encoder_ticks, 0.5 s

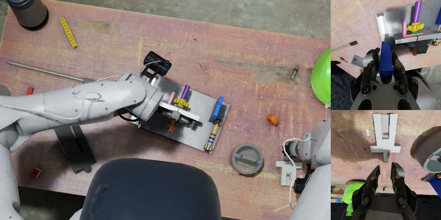R joints 25 -75 -105 -99 -111 10 -2, 303 -387 54, 0 0 -100, -8 100 0, 30. L joints 22 -63 -7 -99 29 47 -79, 379 75 155, 15 1 -99, -39 -92 -7, 29. Camera 181 -15 1303, 15 2 -99, 15 -99 0
2328,1198,850,927,783,2163,2027,30,2304,1332,1964,924,2380,2578,1145,29

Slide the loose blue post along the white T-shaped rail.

2328,1198,850,927,783,2163,2027,29,2366,1292,1923,1084,2315,2541,1186,0
